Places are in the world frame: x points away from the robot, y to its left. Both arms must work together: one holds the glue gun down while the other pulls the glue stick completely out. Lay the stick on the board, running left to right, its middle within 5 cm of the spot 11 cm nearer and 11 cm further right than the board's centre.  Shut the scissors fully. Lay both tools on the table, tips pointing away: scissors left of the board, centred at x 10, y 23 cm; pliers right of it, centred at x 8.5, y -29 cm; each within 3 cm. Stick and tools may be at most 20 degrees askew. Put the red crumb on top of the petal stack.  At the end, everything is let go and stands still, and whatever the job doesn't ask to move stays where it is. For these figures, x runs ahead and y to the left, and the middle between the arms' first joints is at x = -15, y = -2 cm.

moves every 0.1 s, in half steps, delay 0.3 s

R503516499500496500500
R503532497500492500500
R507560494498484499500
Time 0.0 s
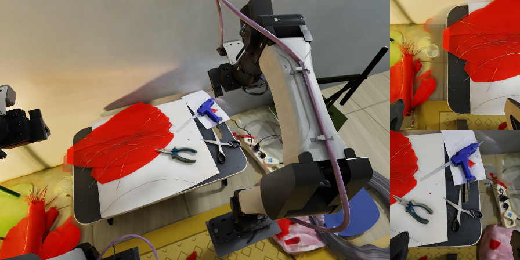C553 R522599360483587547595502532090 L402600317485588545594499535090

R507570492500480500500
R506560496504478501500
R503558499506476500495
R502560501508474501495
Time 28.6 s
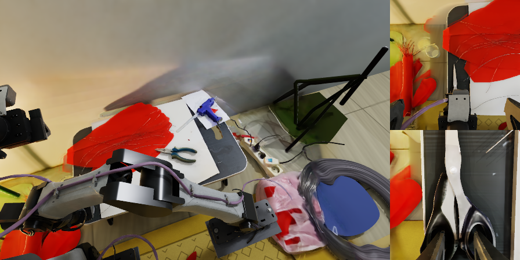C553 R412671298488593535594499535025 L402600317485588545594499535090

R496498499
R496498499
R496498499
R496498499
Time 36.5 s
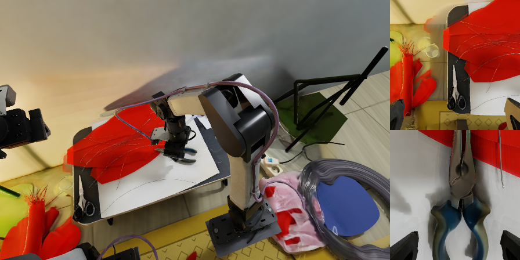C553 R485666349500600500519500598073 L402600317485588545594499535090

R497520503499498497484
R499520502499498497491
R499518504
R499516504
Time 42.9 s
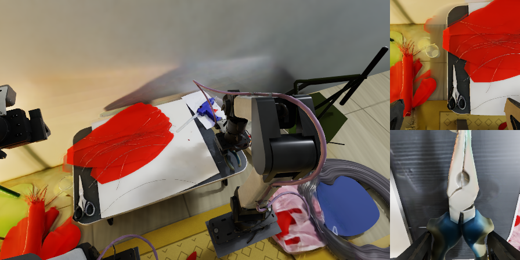C553 R530666348500600502595500532049 L402600317485588545594499535090

R502528490
R504522491
R502522490
R503520488496502500515
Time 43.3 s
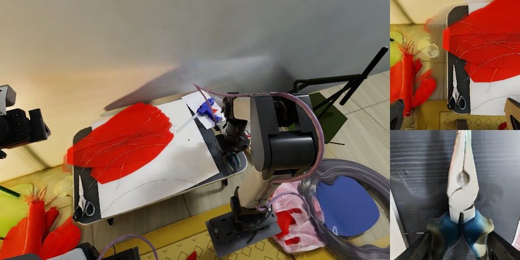C553 R530668348500600501595500532049 L402600317485588545594499535090

R503520488496502500515
R502518490496502500514
R500512494
R500508496
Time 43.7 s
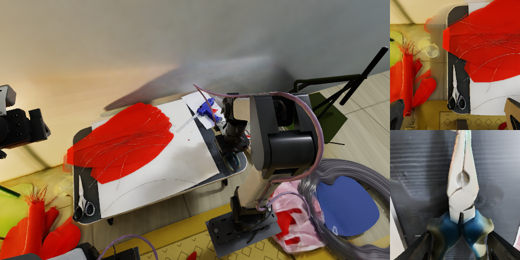C553 R531669348500600502595500532055 L402600317485588545594499535090

hold
hold
hold
hold
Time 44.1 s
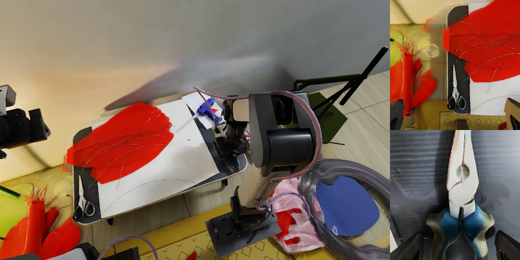C553 R531671347500600500595500532063 L402600317485588545594499535090

hold
R500480500 L510506508500504500500
R500462500 L518514514500506500500
R499434502 L538528528500514500494
R496408509 L551538540500518500494
R496416509 L542528536504514501500
R493436506500504500500 L538526539506512502493
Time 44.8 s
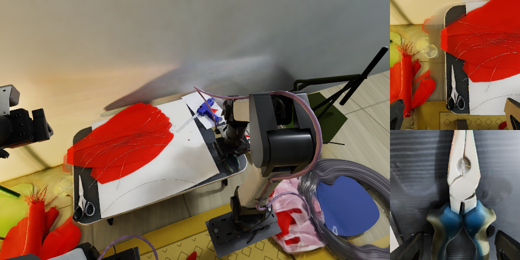C553 R531670346500600498595501532063 L404601319487588545595498532089

R490456504496508499500 L541528542507512505493
R487458512496512499500 L552534549505516504500
R488466514498510499500 L538524539506512502500
R482478523498516499500 L535524542507510503493
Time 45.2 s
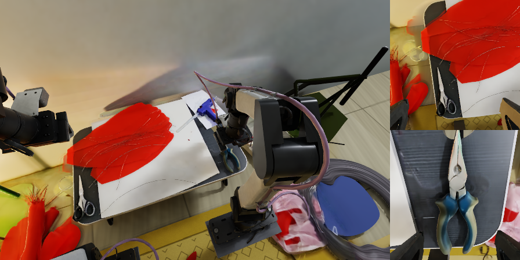C553 R531659349500600501595500531063 L413607324493589545598497521080

R479486530498522499500 L540534546506512502493
R474488543501528498500 L552546553501518503500
R479488537503524499500 L539534543502512501500
R477488540503526499500 L535532546504512501493
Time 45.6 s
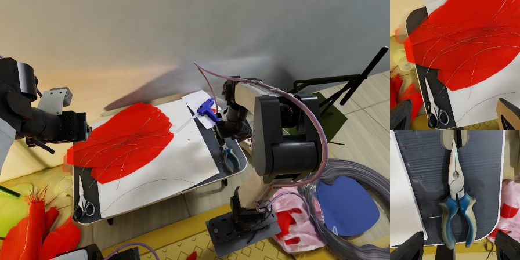C553 R529655352500600501597500524063 L421612330497588547599498510074

R475490546503530499500 L542534547506514502493
R469490556503532497500 L554542554504518501500
R474492543503526497500 L543538543502514501500
R477492542503528497500 L540536546504512501494
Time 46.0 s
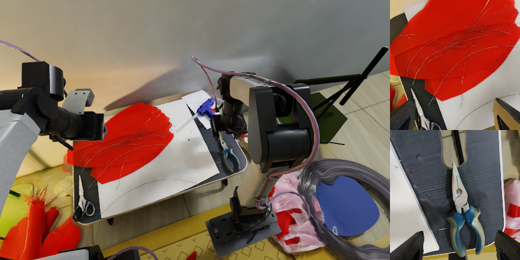C553 R526655358500600501599500511063 L429618336502588547600498500067

R477492547503530497500 L545536548504514501494
R471492557505532498500 L558542553504520501500
R476492544503526497500 L544536541502514501500
R477492542503526497500 L541536542504514501493
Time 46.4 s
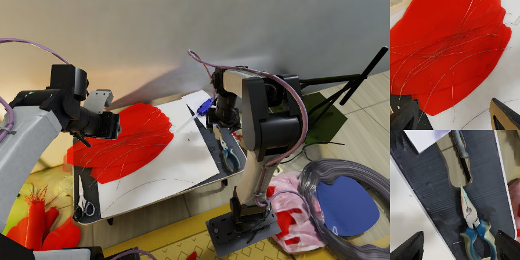C553 R523655365500600501600500497063 L437624342507588547599498490062

R475492546503528497500 L547536545504518501493
R471494555503532497500 L559546552504522501500
R477494540501526496500 L546538542504518501500
R478494539502526494500 L547530545506520502493
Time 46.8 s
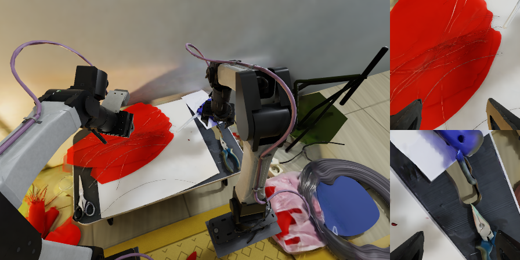C553 R519655372500600502599501483063 L445629349511588546598498482056

R477494540500528494500 L554526549506522500493
R473494552502532494500 L566534556504526500500
R480496539502526494500 L554524549505522498500
R483496536500528494500 L554522549507522499493
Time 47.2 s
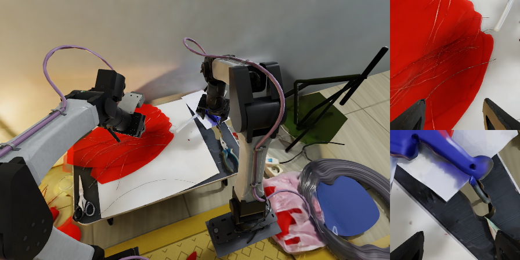C553 R515656380499600503595502470063 L452637354514589544596499472049

R483494538501528492500 L556520553510522497493
R476494551501532492500 L571528561508526497500
R481498536501524492500 L559524547505522498500
R484498530499524493500 L557526546505522498493
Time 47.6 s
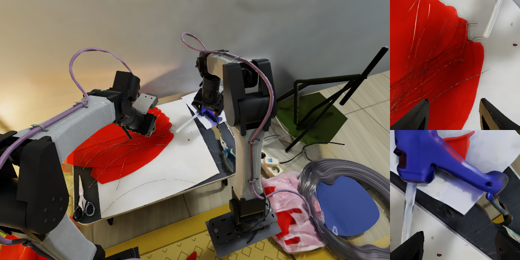C553 R512656387499600504590502457063 L460643360518589542593499463043

R485498526499524491500 L559524547505524498493
R484496535501524492500 L567530555506526496500
R486498525501520492500 L558528543505524498500
R490498515499516491500 L551526533503522497495
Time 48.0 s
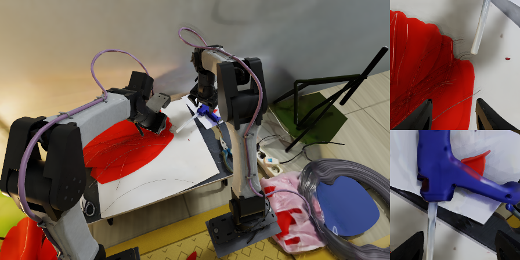C553 R508656394500600504584502446063 L468649367522589540589499454037

R494496510499512491500 L544518530503518497495
R494496510499508491500 L543516532503518497500
R495498507499506493500 L539516526503516497500
R496498505499504493500 L535516520503514499500
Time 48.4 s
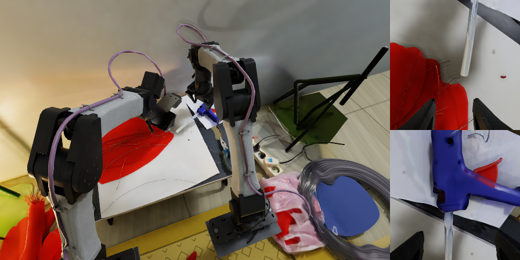C553 R506656399501600505578502437063 L476654373526589538583499445032

R497498503499504493500 L528514516501512498500
R497498503501502492500 L526510517501510498500
R497498501501500492500 L525510514501510498500
R497498501501500492500 L523514512501510498500
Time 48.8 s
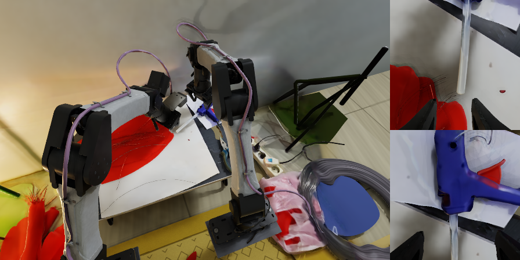C553 R505656400501600504576502435063 L480656376528588538580500440031

R497498501501498492500 L525516508499510497500
R497498501501498492500 L523516507499510497500
R497500501500498494500 L519510507499508497500
R500500500 L516506504501506498500
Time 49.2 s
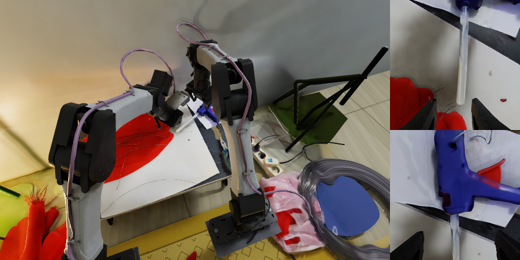C553 R505656400502600504575502434063 L482657378529588538579500438031

L512504503
L512506503
L512506503
L510506502
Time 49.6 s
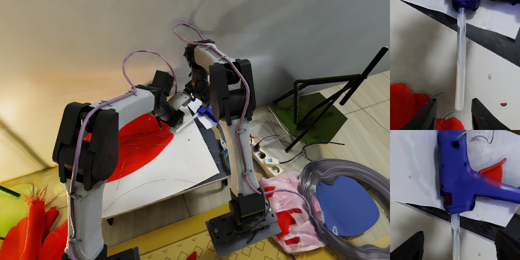C553 R505656400504600505575500434063 L483658379530588537578500437031

L508504501
L504500501
L501498503
hold
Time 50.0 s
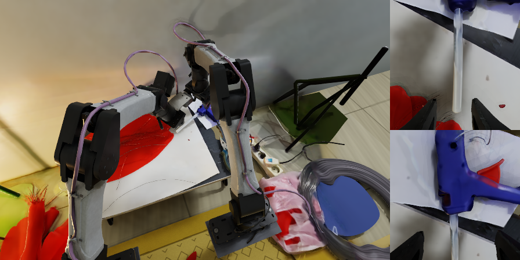C553 R505656400505600504575499434063 L484659379531588536576500436031

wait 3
R499516502 L500514500
R499532502 L501530498
R499548502 L501544496
R501556498500498500500 L501552492
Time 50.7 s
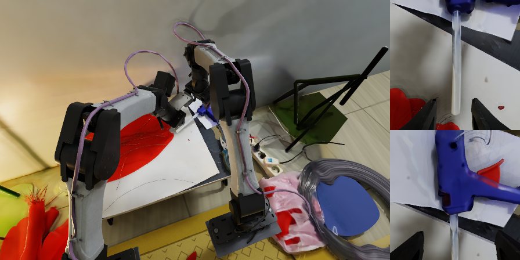C553 R505656400505600504575499434063 L485659379532587537576500435031

R500550500 L501548487
R499540504 L500542489496502500500
R498534506 L500534489
R499526504 L497528490
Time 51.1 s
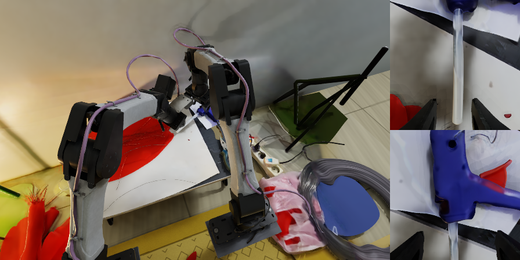C553 R505661400505600504575498434063 L485663380532587538576500435031

R500528500 L496528488
R500528500 L496530488
R501524496 L494528487
R501520496 L495532485
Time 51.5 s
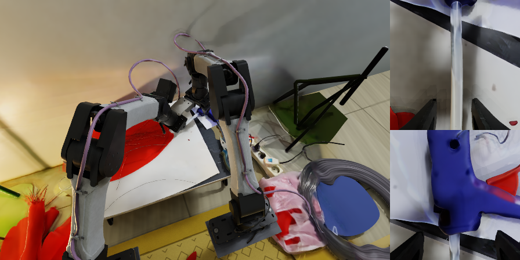C553 R505665400505600505575500434063 L486666380533587538576500434031

R501514496 L495532485
R501512496497498501487 L495528485
R501512496497498501487 L495524485
R501510496497498501493 L495520485
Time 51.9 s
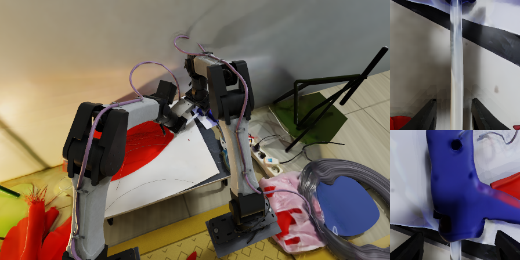C553 R505667401505600505575500434063 L486668380533587538575500434031

R500506496 L494518487
R499502497 L495518485
L494514487
R498500499500498500488 L496512490
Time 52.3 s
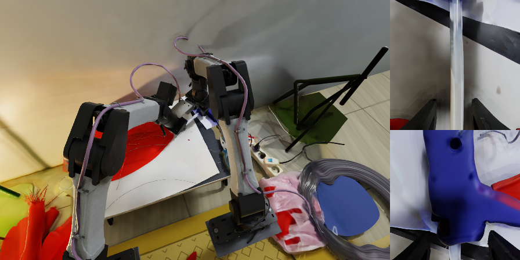C553 R505668400505600505576499435050 L486669380533587538575500434031

R498498499500500500488 L496510490
R498498499500500500493 L496510490
L496510490
L496510490
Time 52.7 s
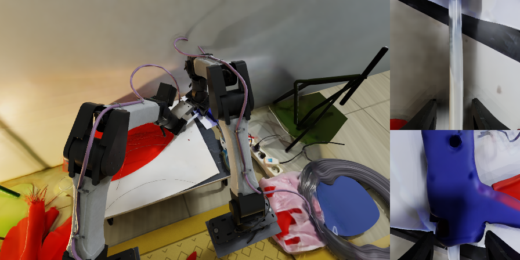C553 R505668400505600504576499435042 L486670380533586538575500434031

L496510490
R500500500500500500485 L496510490
R500502500500500500485 L496510490
R500502500500500500473 L496510490
R500502500500500500474 L496510490
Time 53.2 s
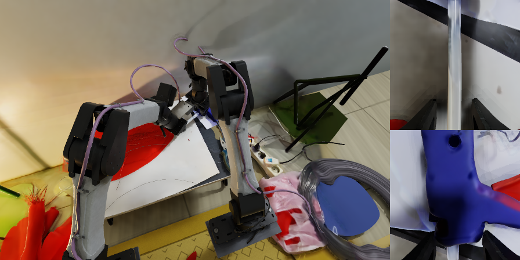C553 R505668400505600504576499435040 L486670380533586538575500434031

R500504500500500500461 L496510490
R500506500500500500461 L496510490
R500504500500500500461 L496510490
R500504500 L496510490
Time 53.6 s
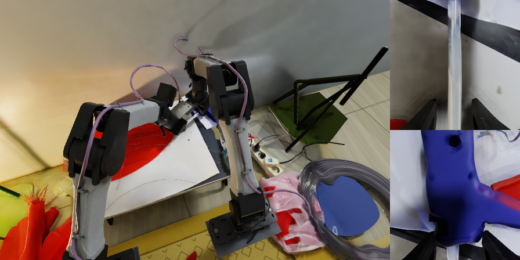C553 R505668400505600504576499435040 L486670380533586538575500434031

R500504500 L496510490
R500504500 L496510490
R500504500 L496510490
R500504500 L496510490
R500504500 L496510490
R500504500 L496510490
R500504500 L496510490
R500504500 L496510490
R500504500 L496510490
R500504500 L496510490
R501504498 L496508490
R501504498 L497506492495498502488
R501504498 L498504495495498502488
R501504498 L499502497495500502485
R501504498 L503498499495500502490
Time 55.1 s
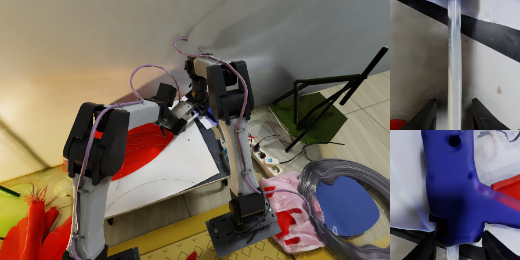C553 R505668400505600504576499435040 L486670380533586538575500434028

R501504498 L503498499496500500485
R501504498 L501498503497498501490
R501504498 L499498502497498501491
R501504498 L499498502497498501492
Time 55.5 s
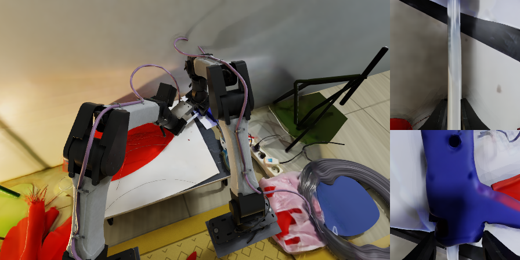C553 R505668400505600505576499435040 L486670380533587538575500434010

R501504498 L499498502497498501492
R501504498 L497492501
R501504498 L496484499
R501504498 L486484488
R501504498 L477482476
R501504498 L469480464
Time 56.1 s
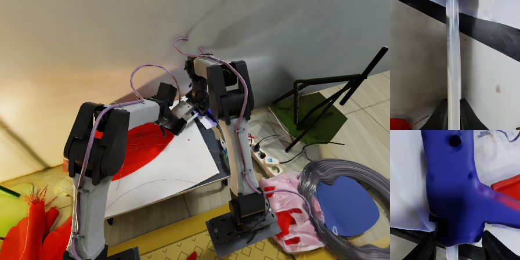C553 R505668400505600505576499435040 L486670380533587537575500434010

R501504498 L463478453
R501504498 L458478449
L457476461
R500504500 L460470471
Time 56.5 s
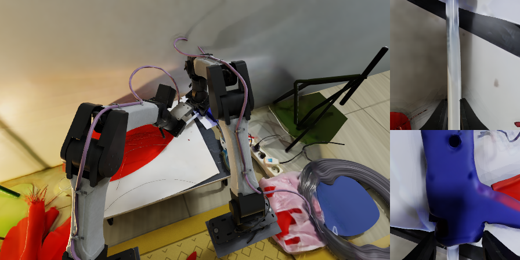C553 R505668400505600504577499436040 L485670377533587537575500434010

R501504498 L463464479506500500491
L468462489508500501491
R500504500 L471446493510500502491
L472430495511500500491
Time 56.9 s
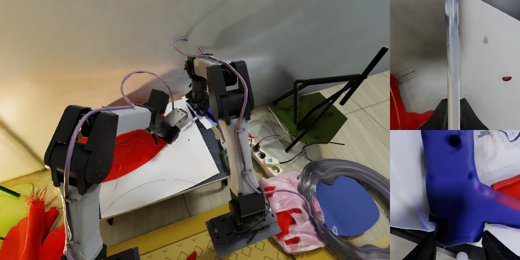C553 R505668400505600504577499436040 L480670369533588533575497434010

R501504498 L480434503511500500491
L487438516516498498491
L494446526519500497491
L495448528519500497491
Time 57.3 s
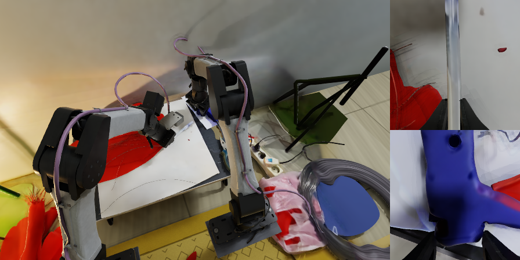C553 R505668400505600504577499436040 L476669363531590529575495434010

L497448529520500497491
L496446531521498496491
L498450532519498497491
L499466525516498498491
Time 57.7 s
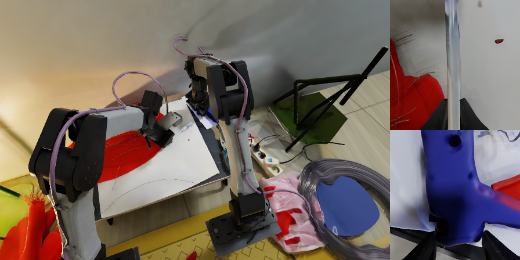C553 R505668400505600504577499436040 L475668362531591528575495434010

R499504497 L500486515509500499491
L501496509
L500500504
hold
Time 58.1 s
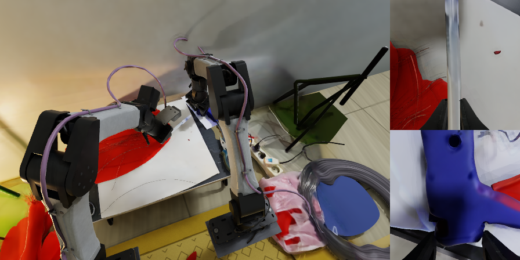C553 R505668400505600504577499436040 L474662365532588535575498434010

hold
hold
hold
hold
